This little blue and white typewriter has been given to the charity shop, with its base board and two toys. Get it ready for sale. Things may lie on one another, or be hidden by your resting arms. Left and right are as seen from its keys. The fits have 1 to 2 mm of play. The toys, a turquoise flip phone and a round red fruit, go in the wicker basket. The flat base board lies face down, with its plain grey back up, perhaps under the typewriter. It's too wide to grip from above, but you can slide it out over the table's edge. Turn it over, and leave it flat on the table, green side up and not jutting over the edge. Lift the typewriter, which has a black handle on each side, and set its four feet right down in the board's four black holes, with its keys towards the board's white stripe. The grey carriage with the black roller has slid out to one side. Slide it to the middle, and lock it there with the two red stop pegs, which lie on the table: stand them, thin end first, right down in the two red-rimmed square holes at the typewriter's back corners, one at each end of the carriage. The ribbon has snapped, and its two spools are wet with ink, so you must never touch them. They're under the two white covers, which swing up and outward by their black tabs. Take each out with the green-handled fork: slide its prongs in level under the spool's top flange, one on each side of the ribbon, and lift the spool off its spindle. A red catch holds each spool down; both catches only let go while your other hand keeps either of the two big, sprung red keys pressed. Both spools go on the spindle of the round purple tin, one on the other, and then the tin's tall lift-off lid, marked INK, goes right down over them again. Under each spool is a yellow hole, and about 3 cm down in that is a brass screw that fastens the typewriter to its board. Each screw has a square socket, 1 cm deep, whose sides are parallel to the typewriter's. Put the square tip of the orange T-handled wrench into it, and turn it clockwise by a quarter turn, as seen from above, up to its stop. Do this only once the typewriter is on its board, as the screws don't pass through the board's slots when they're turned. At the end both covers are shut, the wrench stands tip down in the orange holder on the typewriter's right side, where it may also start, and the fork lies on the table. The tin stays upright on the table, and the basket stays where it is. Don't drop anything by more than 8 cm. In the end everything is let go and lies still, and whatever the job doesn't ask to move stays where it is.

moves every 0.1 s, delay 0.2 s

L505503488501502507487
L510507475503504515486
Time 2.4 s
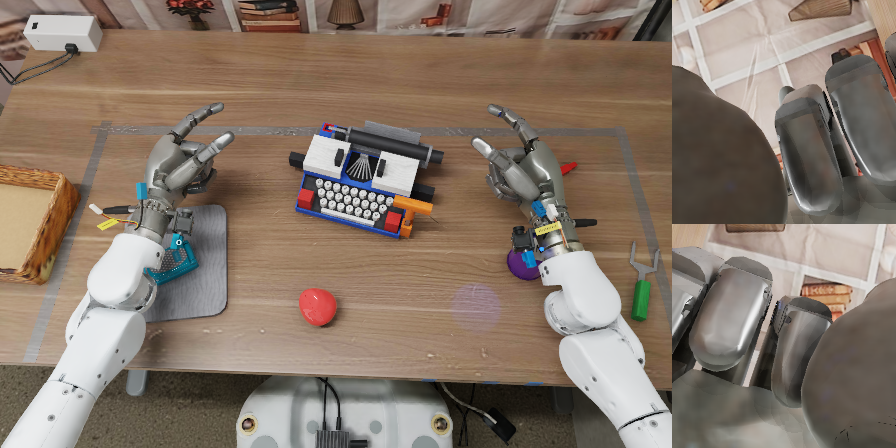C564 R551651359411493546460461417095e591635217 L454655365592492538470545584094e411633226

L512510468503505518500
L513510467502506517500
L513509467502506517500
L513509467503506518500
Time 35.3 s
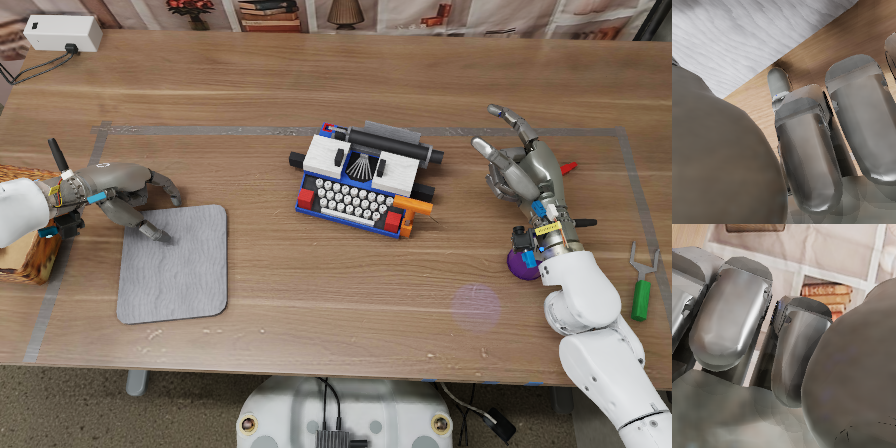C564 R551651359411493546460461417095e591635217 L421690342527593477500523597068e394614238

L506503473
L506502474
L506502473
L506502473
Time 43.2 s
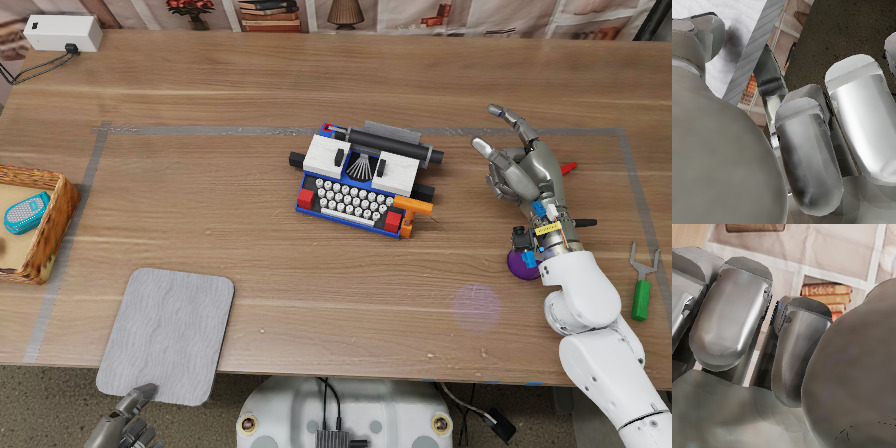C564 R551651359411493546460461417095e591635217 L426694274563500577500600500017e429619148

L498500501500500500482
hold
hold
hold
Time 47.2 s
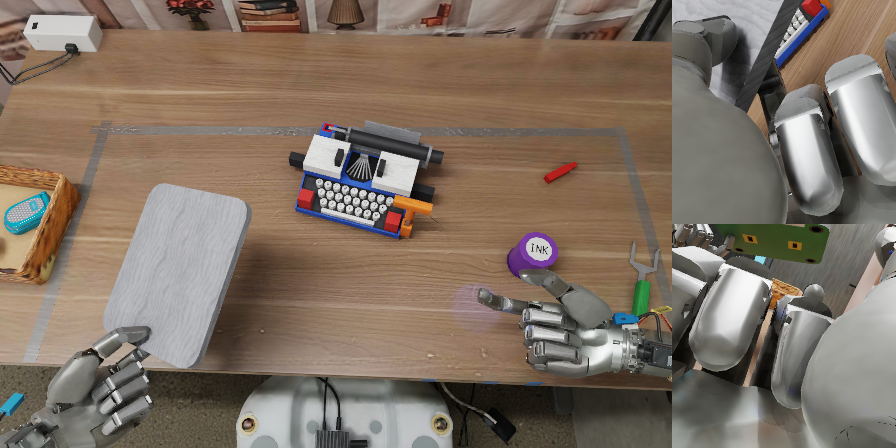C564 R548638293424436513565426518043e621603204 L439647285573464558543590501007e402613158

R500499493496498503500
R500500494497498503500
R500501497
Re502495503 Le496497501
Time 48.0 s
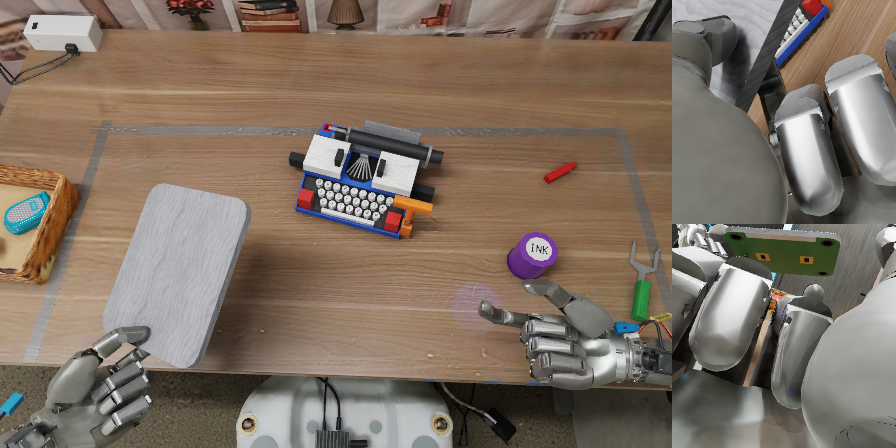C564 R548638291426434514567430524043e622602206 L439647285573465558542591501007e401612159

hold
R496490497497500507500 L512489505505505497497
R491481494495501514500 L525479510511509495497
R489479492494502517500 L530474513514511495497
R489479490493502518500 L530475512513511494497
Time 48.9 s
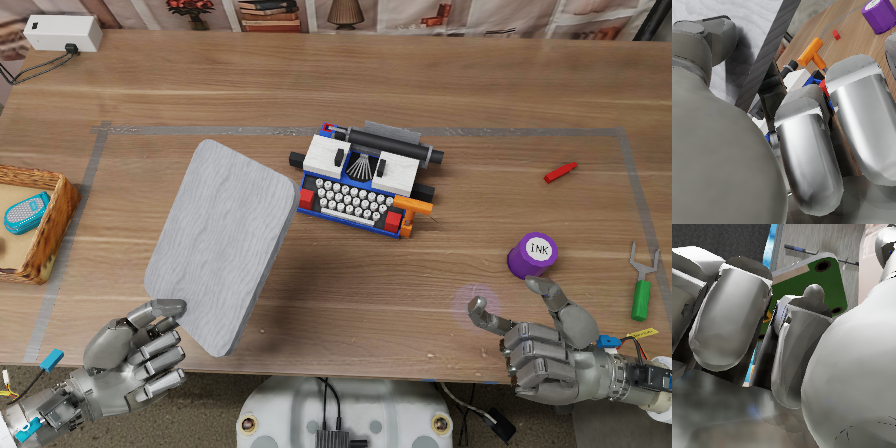C564 R542623287455414525588462527043e620606202 L457633291578444529554583514007e400620172

R488480489493501517500 L530475513513511495497
R488480490493501517500 L531475513513511495497
R488480490494501518500e496505493 L531474514514510494497
R488479490494501518500e496506493 L531474513514510494497
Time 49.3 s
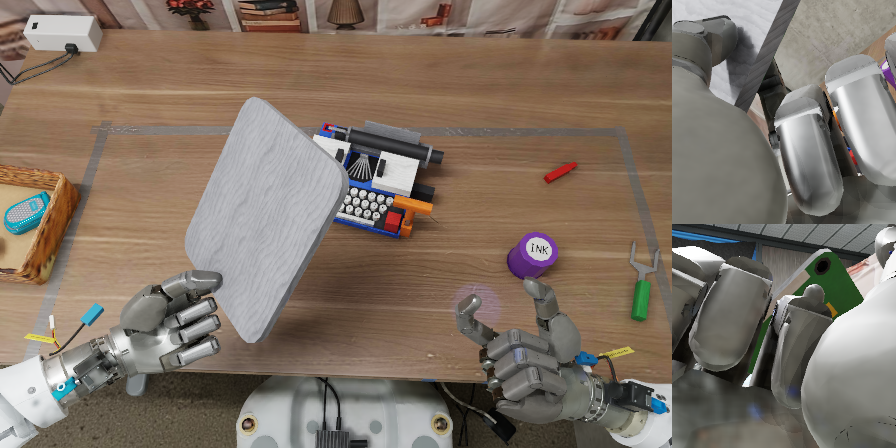C564 R538614284478409534595487528043e618609198 L469622296575435505563575520007e398625185

R487479490493501517500 L531474513514511494497
R487478490493501517500 L531473514514511494497
R486479489493501517500 L531473514513511494497
R486479490494501517500 L531473514513511494497
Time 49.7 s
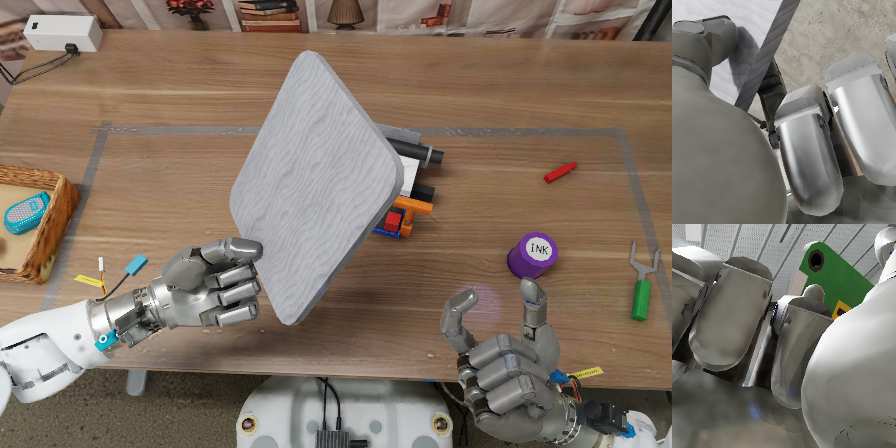C564 R534605281502409542596514525043e615613195 L481612300568430481573564524007e401629203

R480479492495501514500 L531473514514510494497
R475480494496500511500 L532473514514510494497
R477484496498500506500 L525479510510508496497
R483490499 L516486508507505497497
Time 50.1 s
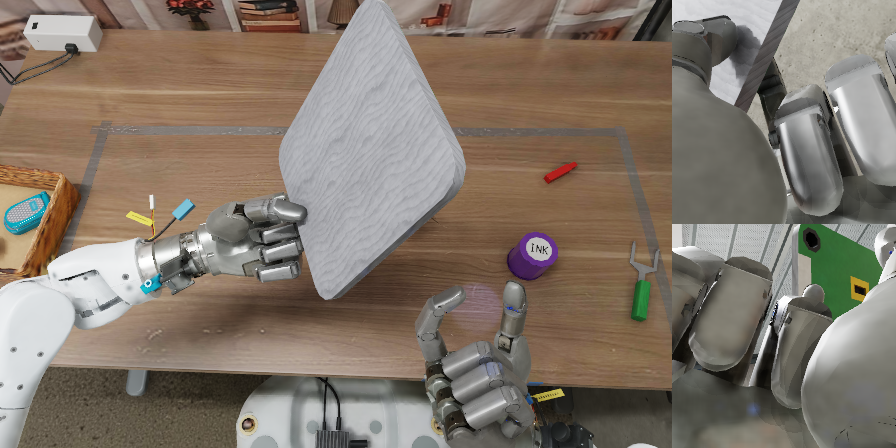C564 R526596278520415548591534522043e610619191 L494602305558430458581553523007e405631220

R488494500 L510492506505503498497
R490495500 L508494505503503499497
R492496500 L507494504502502499497
R493496501 L506495503502502499497
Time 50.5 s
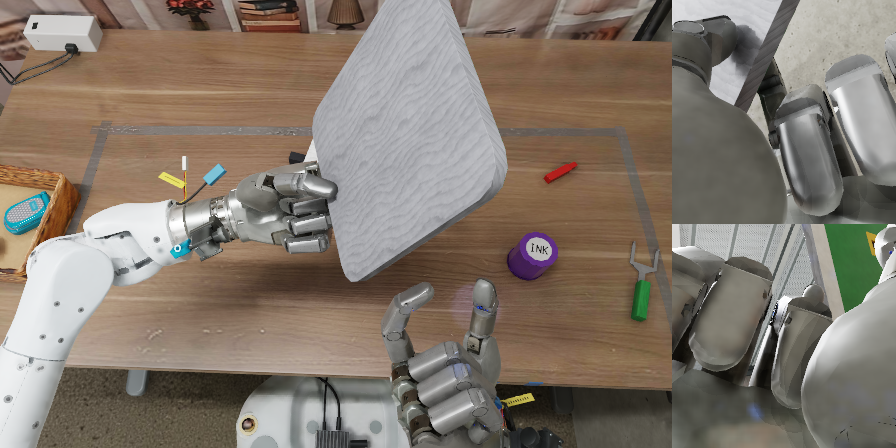C564 R520593278521415549591536522043e607622190 L499598307553432449584549522007e409631231

R493497501 L505495503503502499497
R493497500 L505495504503501499497
R494497500500500501500 L505495503502501499497
R496498500 L503498502
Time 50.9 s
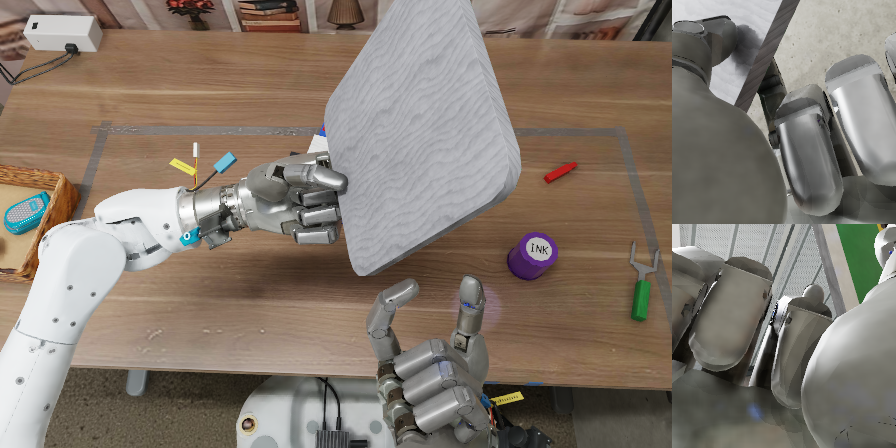C564 R518592278522415549591536522043e606624190 L501595308551433445585547522007e411630234

hold
hold
hold
hold
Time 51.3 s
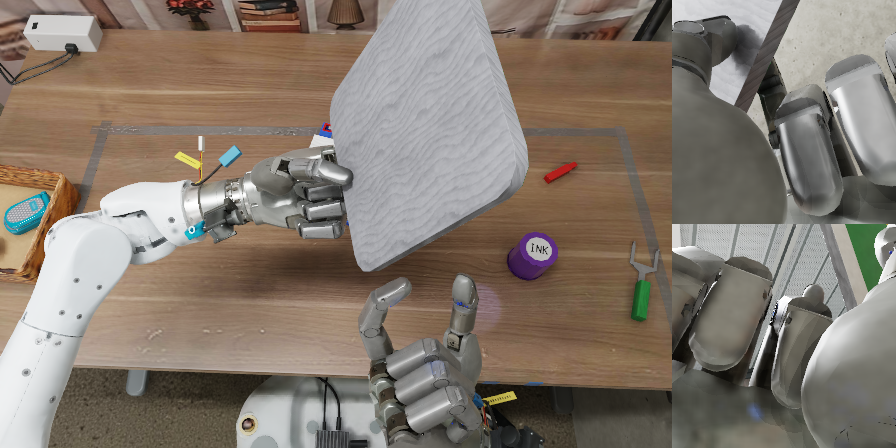C564 R517591278522416549591536522043e604625190 L502595308550434444586547521007e412630236

R488496502
R478491504499501501500
R484492502
R493495509
R497497516
R499498513
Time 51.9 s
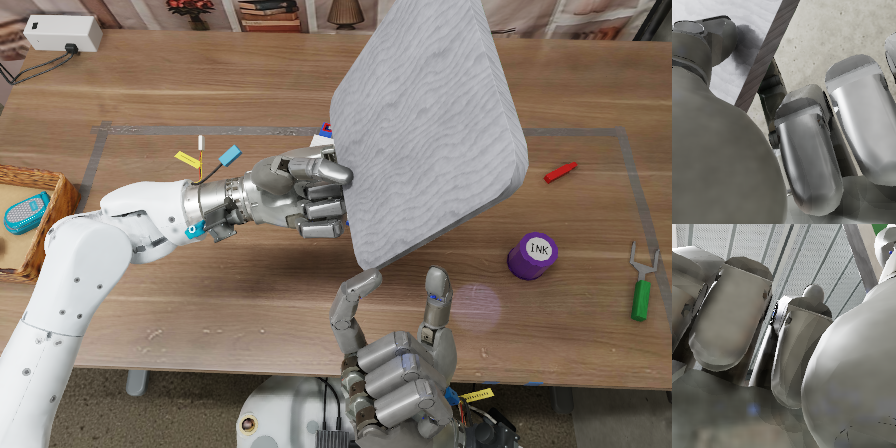C564 R510589280523416549590538521043e601628192 L502595308550434444586547521007e412630236

R498499511
R498500512
R499499512
R499500510
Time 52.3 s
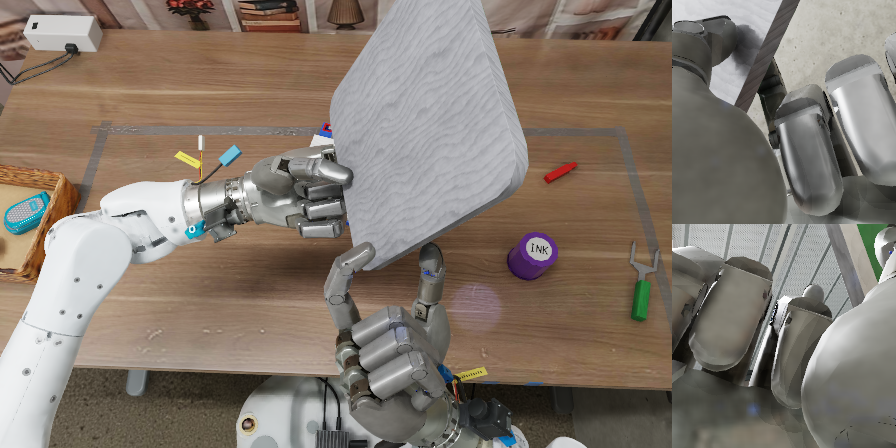C564 R510588285523416549590538521043e599630195 L502595308550434444586547521007e412630236

R499500506
R499500505500501500476
R498500506500500500476
R497500508500500500493
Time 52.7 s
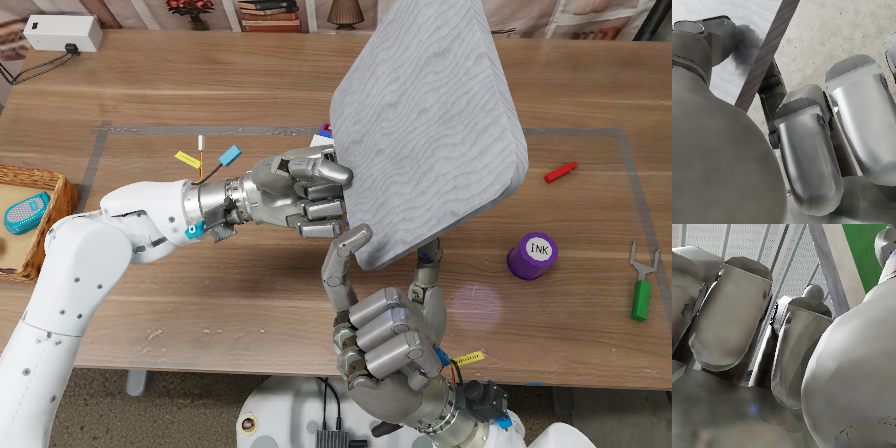C564 R509587288524416549590538521027e598631198 L502595308550434444586547521007e412630236

R498500508
R499501505500500500482
R500501502499500499482
R500501500499500499495
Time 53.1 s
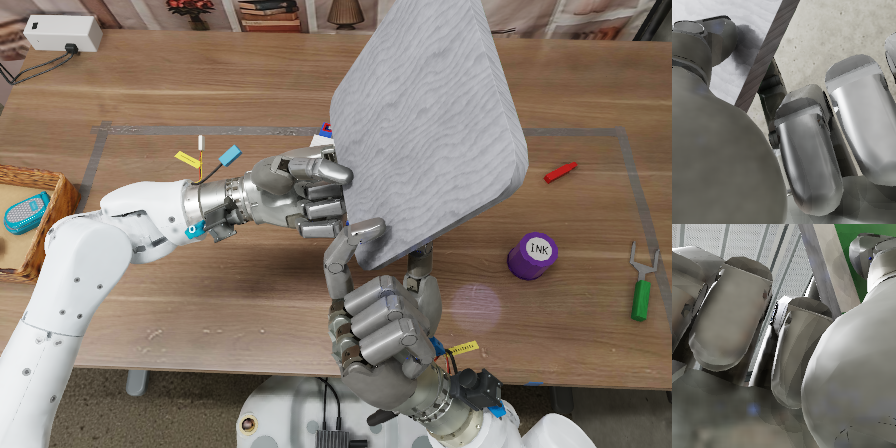C564 R508587290524416549590538521008e597632199 L502595308550434444586547521007e412630236

R500501500500500500495
R500501500500500500495
hold
hold
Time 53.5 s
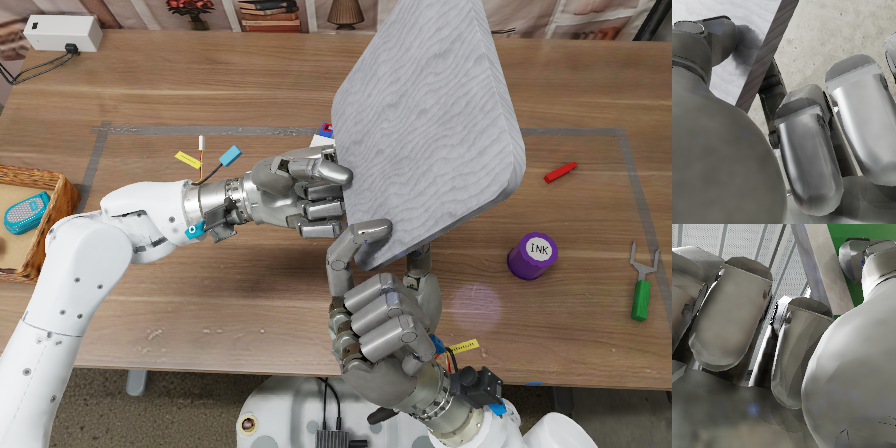C564 R508587291523416549590537521008e598632199 L502595308550434444586547521007e412630236

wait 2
L500500500500500500533
L500500500500500500533
L500500500500500500519
hold
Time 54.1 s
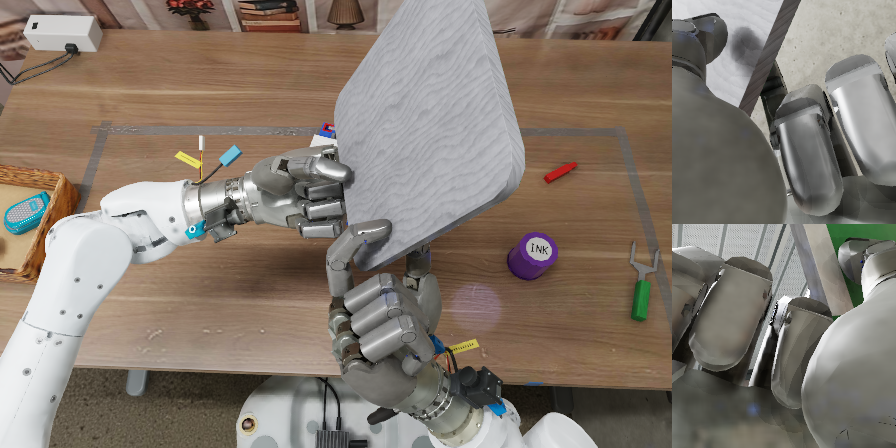C564 R508587291523416549591537521007e598632199 L502595308550434444586547521031e412630236

hold
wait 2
L497503508
L494506516
L494507518
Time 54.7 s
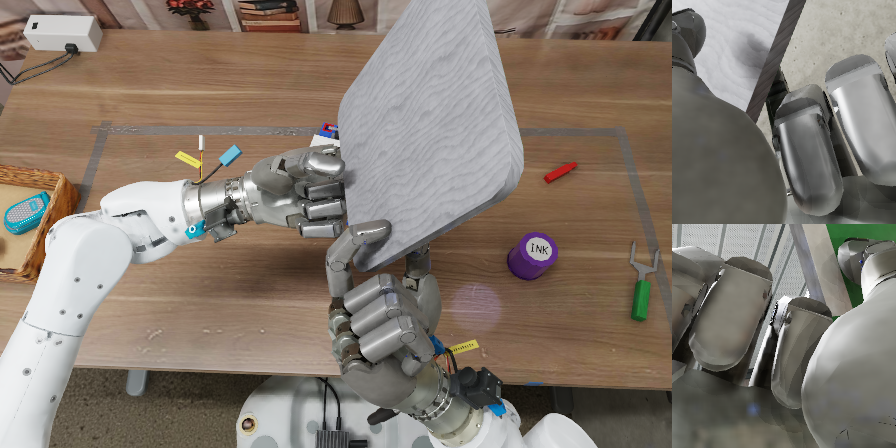C564 R508587291523416549591537521007e598632199 L501595309550434444586547521033e412629237

L497504511
L497504508
L497504508
L497504509
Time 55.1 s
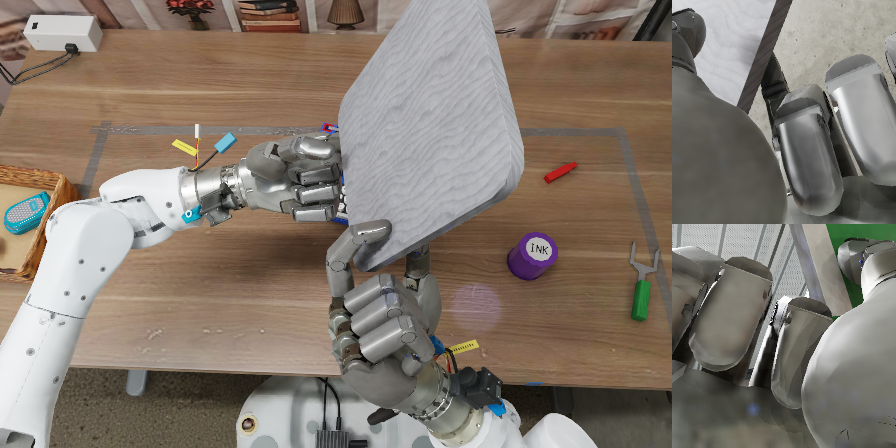C564 R508587291523416549591537521007e598632199 L499597314550434444586547521033e413628241

L498503507
L498504507
L498504507
L498503507
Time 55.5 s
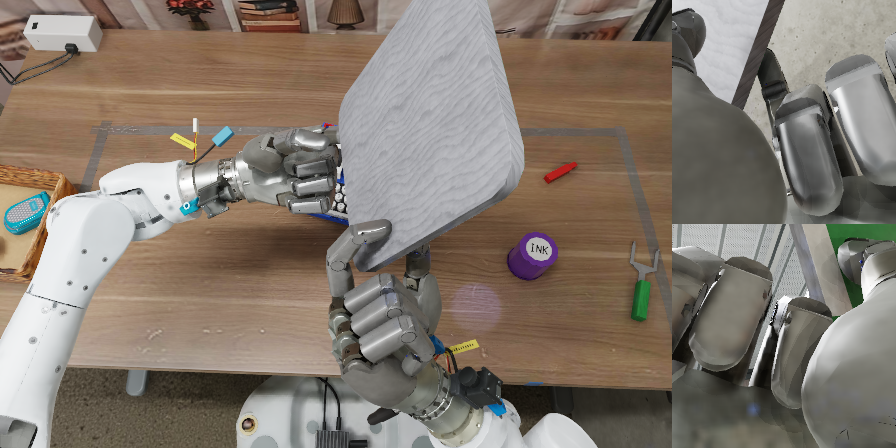C564 R508587291523416549591537521007e598632199 L498598318550434444586547521033e413627243

L499502504
L500502502
hold
hold
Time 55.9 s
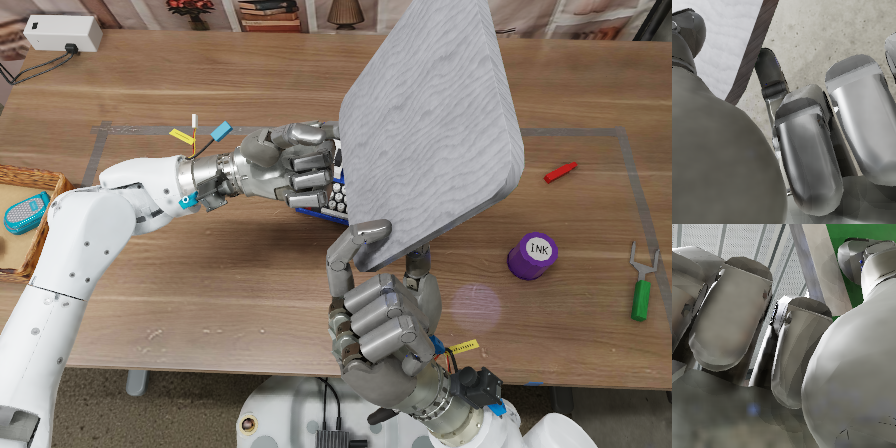C564 R508587291523416549591537521007e598632199 L497599320550434444586547521033e414626244

hold
hold
L494510495507499504535
L488520490513497508535
R510506499500500497496 L484524488514496510516
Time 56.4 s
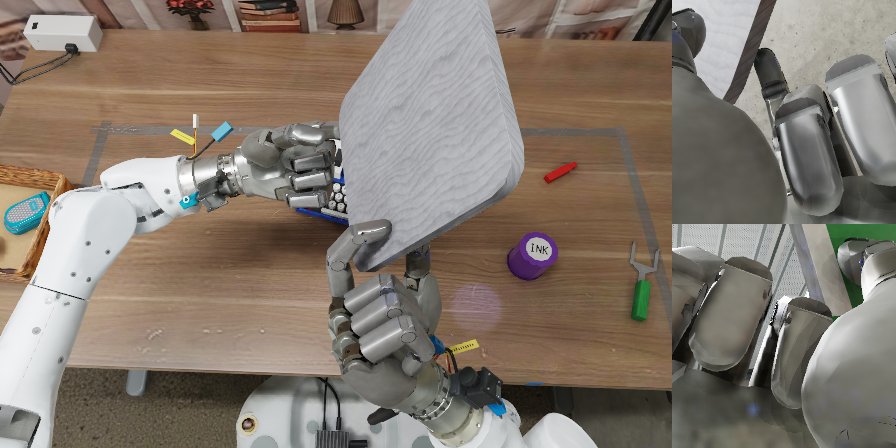C564 R508587291523416549591537521007e599631199 L497600319551437442585547524052e412626244

R520511497500501494496 L484525487514496511500
R517520497500502488496 L483524487515496511500
R510526495500502484496 L483523487515496510500
R504531494500502482496 L484523487515497510500
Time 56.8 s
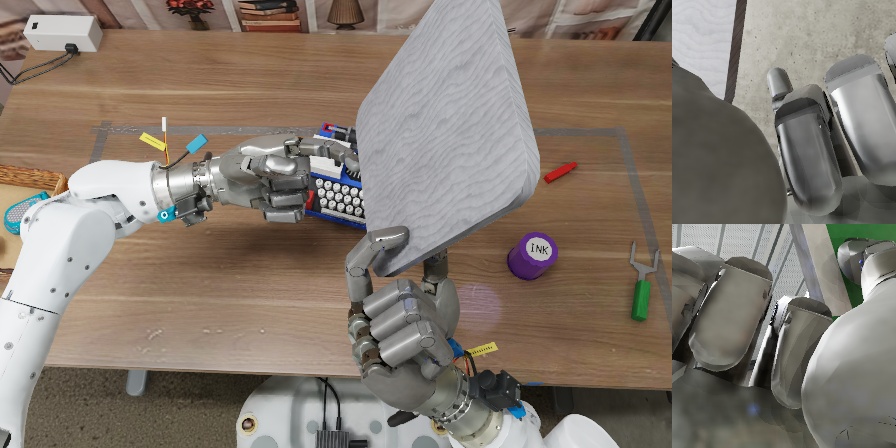C564 R513591290517414549593529520007e604626198 L491610314563459434575553539068e406624239

R502534494499502481496 L484524487515497510500e478491484
R501534494499502480496 L483523487515496510500e477490482
R500534494499502480496 L484526486514496512500
R500533493500502480496 L485526485514496511500
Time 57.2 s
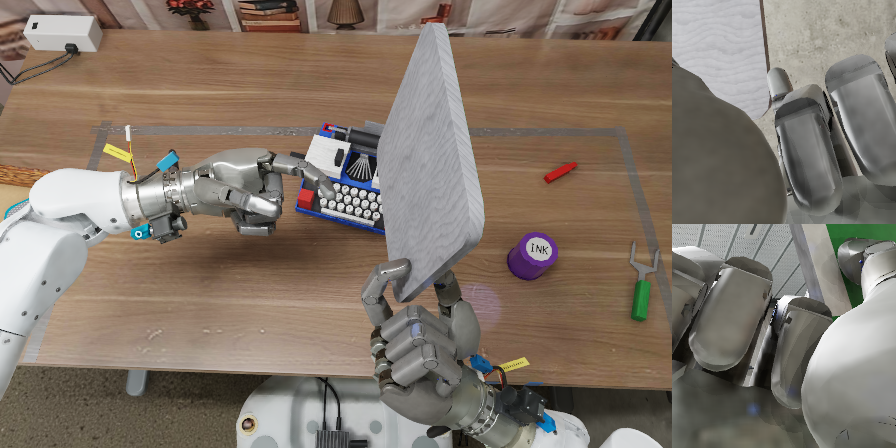C564 R514604287494413549598504517007e613617195 L485619309571484431565552555068e399622233

R500533493500502480496 L484524486515496510500
R501533493499502481496 L484524486515496510500
R501533493499501481496 L484524487514496511500
R500533493499501481496 L484524487514496511500
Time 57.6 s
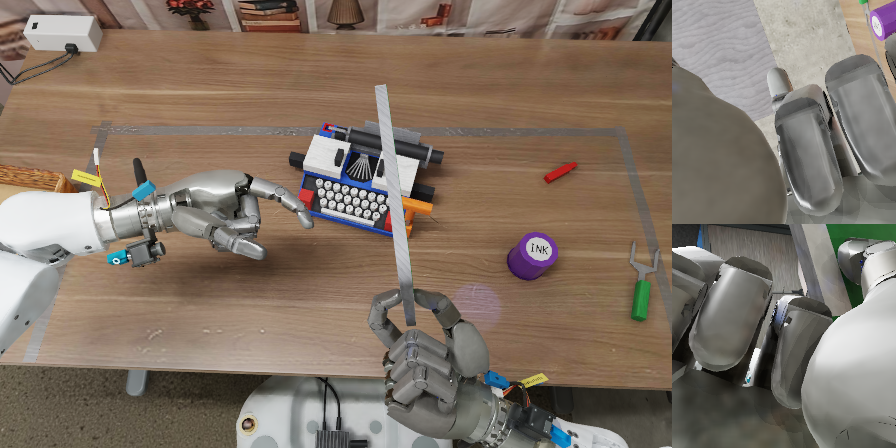C564 R514618285472418549596476515007e618607192 L479630304575511435554547570068e393620224

R500533493500502480496e503488485 L484523486515497510500
R500533492500502480496e500493481 L484523485515497510500
R502531494500503482496 L484524486514496510500
R501530494500503482496 L484524486514496510500
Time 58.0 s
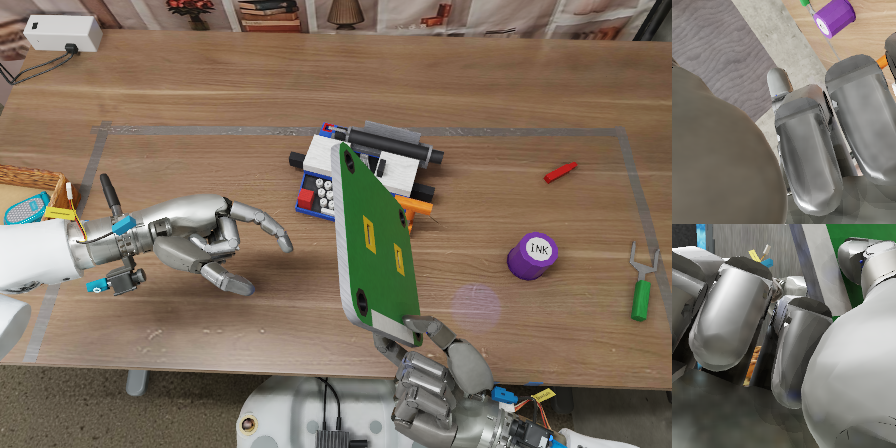C564 R513632282450429550585449513007e621600190 L473639299574536444544538582068e388617214

R500531493499502481496 L484524485514496510500
R500531492499502481496e497499484 L484523485514496510500
R500531493500502481496e494504482 L484523485514497510500e492487472
R500530494500503482496 L485523485515497510500e494488472
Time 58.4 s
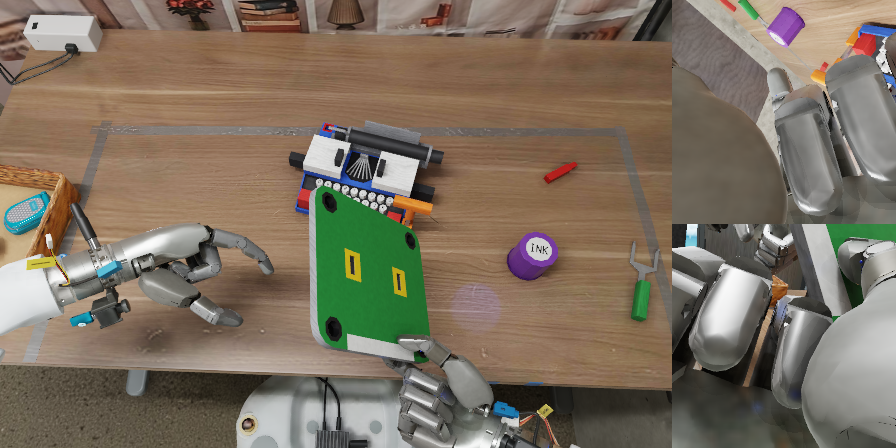C564 R513645279433446551568427511007e621598185 L466649294570557458534525591068e385614203

R500529494500502482496 L485524485515496511500
R498530492499502483496 L485523484514496510500
R498531492499502482496 L485521485514496509500
R497530492499502483496 L485522486514496509500
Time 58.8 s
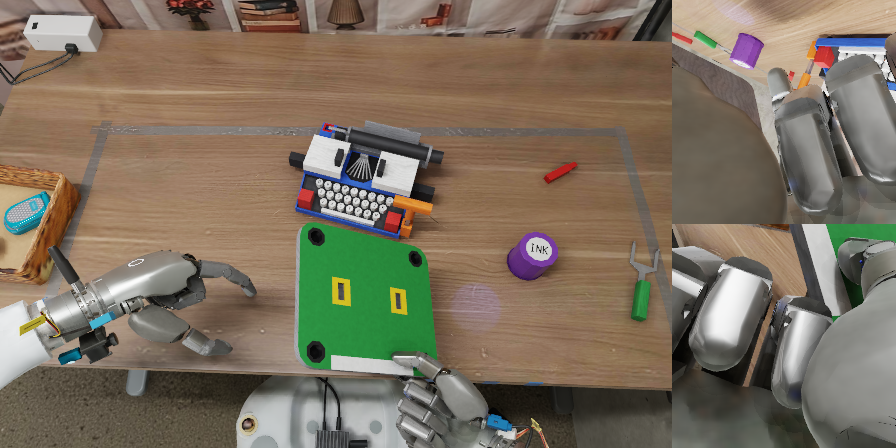C564 R514659277423466554545411509007e620600181 L460659289561576477527508596068e385611192

R496529493500502483496e489519493 L485522486514496509500
R496530493500502483496e486523492 L485521486514496509500
R496528493499502484496 L486520487514496509500
R496516495499501491496 L492511491508497505500
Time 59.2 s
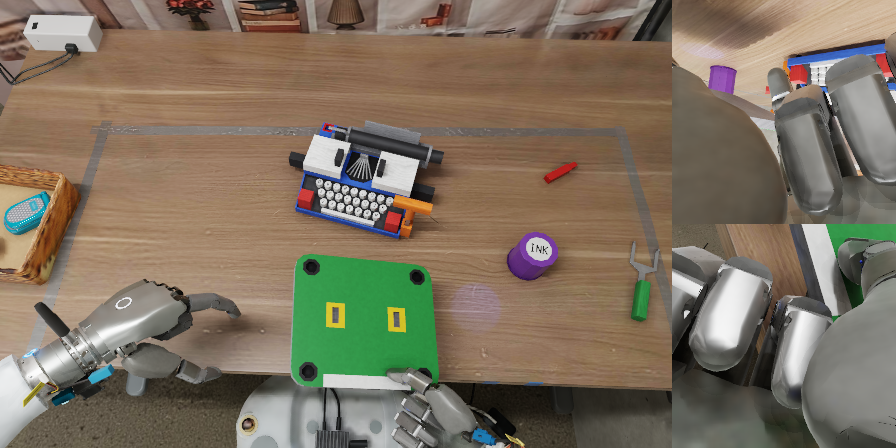C564 R514672275418489556519402508007e617605180 L454669284550587497522490597068e389612180

R496513497499501494496 L493509492507497504500
R498516498500501493496 L491511494509497506500
R498518497500501494496 L491512492508497505500
R499512497500501496496 L494506495506498502500
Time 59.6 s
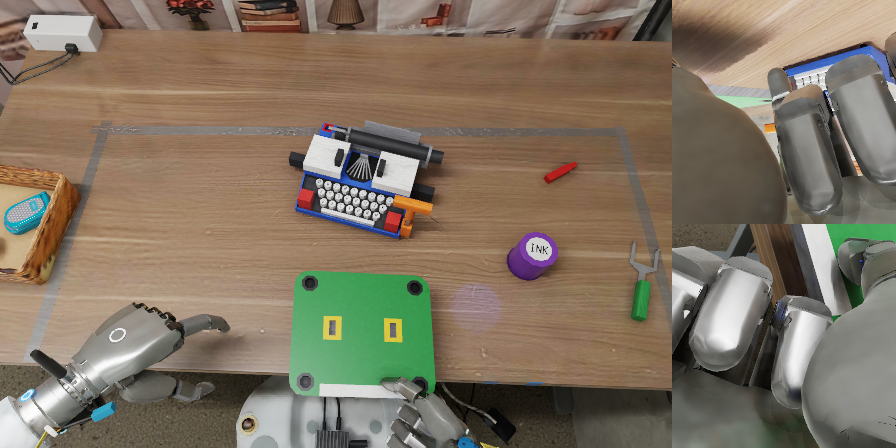C564 R513679273418500557505400508007e612612178 L450675280541591511520479596068e394613171

R499510498 L498502498
R500510499499500499496
R501510500
R501508500500501499496
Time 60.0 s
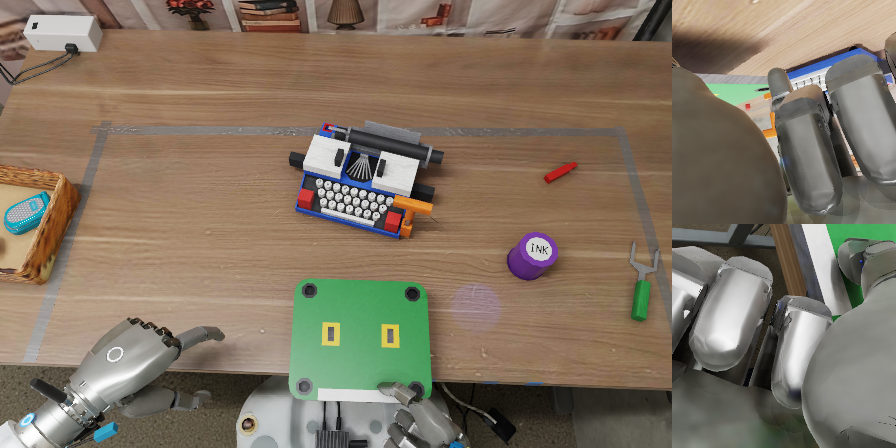C564 R513684273418504557502400509007e610615177 L449677279539590516519475595068e396614167

R500508500
R500509499500500499496
R500508500
R500504500
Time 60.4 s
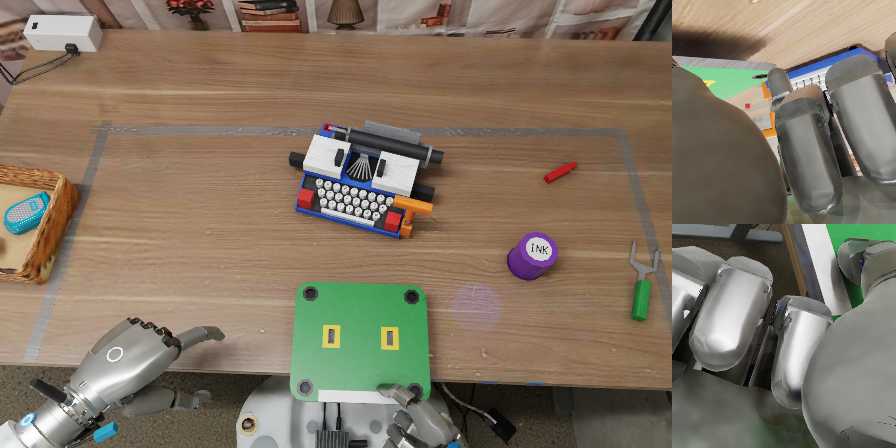C564 R513687273418505557500400509007e609616177 L449677279539590516519475595068e396614167

hold
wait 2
R500505499
R500509499
R501510499
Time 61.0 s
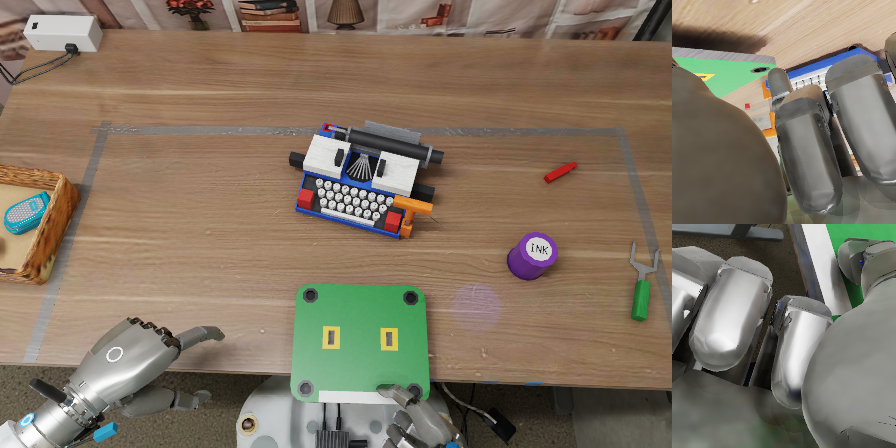C564 R513688273418505557500400508007e608617177 L449677279539590516519475595068e396614167

R501508500
R500506500
R500506500
R500506500
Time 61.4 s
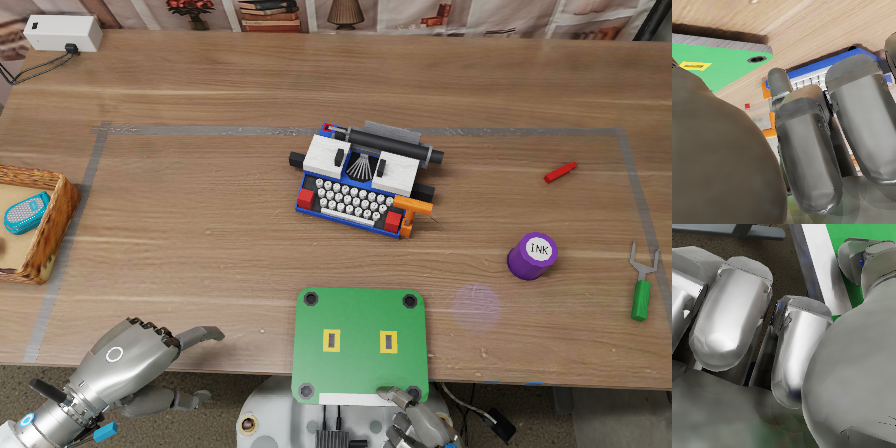C564 R513692272418505557500400509007e607618177 L449677279539590516519475595068e396614167

R500507500
R500504500
hold
hold
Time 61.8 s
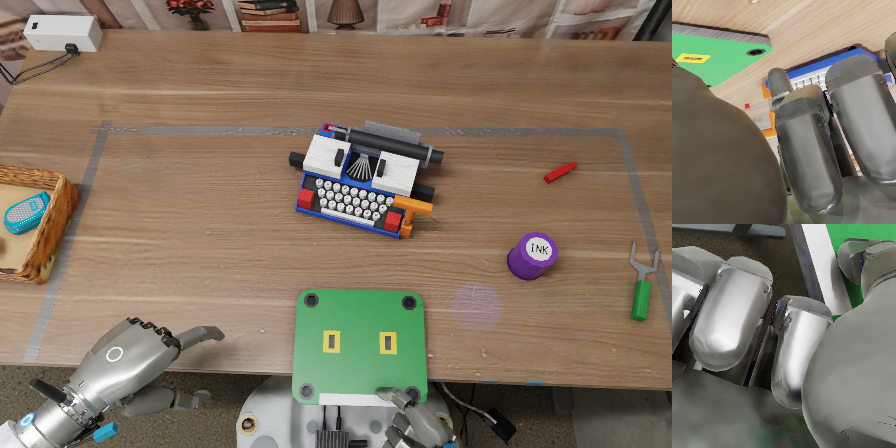C564 R513694272418505557500400509007e606619177 L449677279539590516519475595068e396614167

hold
R500500500499500500530
R500500500499500500530
R500500500500500500518
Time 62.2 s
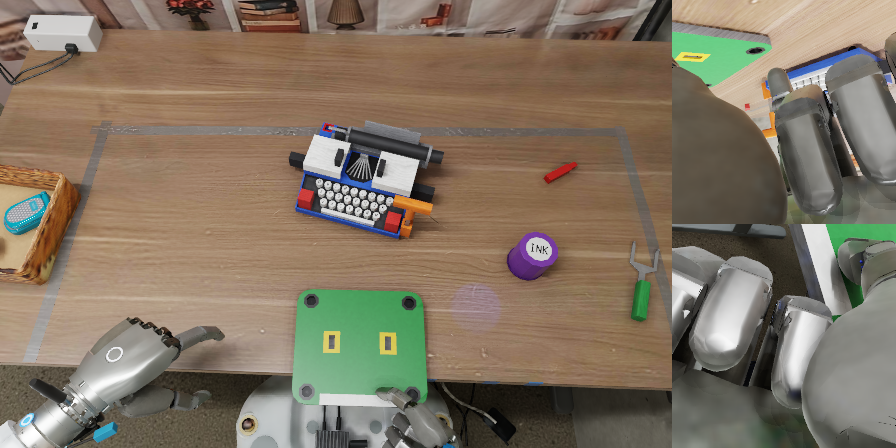C564 R513694272418505557500400509014e606619177 L449677279539590516518475595068e396614167

R501501500
hold
hold
hold
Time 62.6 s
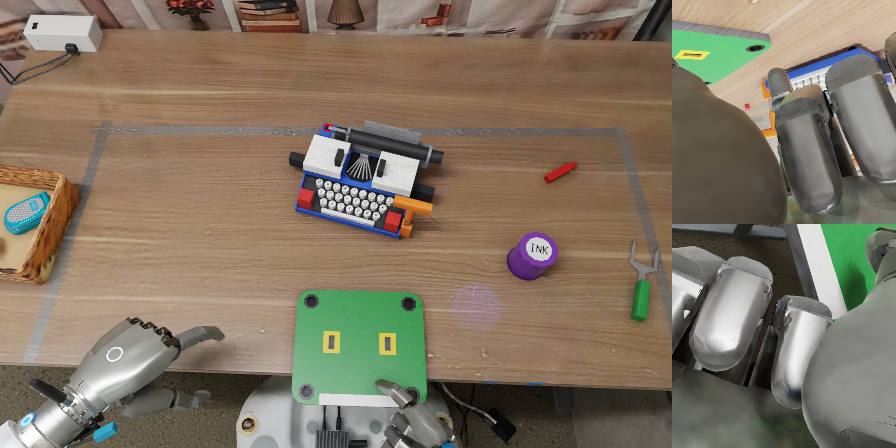C564 R513694272418505557500400509031e608617177 L449677279539590516518475595068e396614167

R512501494
R523500488
R529500485
R529500485
R532498489
R535496492
